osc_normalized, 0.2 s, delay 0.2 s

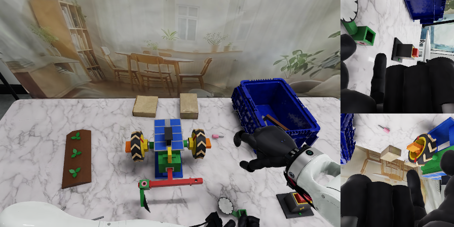R 395 -210 221, 9 54 -83, -99 -5 -14, 41, tips -24 -130 200, -11 -178 196, -30 -137 94, -13 -136 82, 2 -128 80. L 274 -223 51, 73 -10 -68, -2 -99 12, 39, tips -39 142 189, -27 181 185, -29 139 86, -18 136 76, 1 130 70. Camera 86 -10 715, 68 0 -73, -1 -100 0

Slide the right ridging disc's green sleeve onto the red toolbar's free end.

[0.000, 0.000, 0.000, 0.000, 0.000, 0.000, 0.04, 0.000, 0.000, 0.000, 0.000, 0.000, 0.000, 0.000, 0.000, 0.000, 0.000, 0.000, 0.000, 0.000, 0.000, 0.000, -0.016, -0.029, -0.019, 0.017, -0.022, -0.023, 0.11, 0.000, 0.000, 0.000, 0.000, 0.000, 0.000, 0.000, 0.000, 0.000, 0.000, 0.000, 0.000, 0.000, 0.000, 0.000]
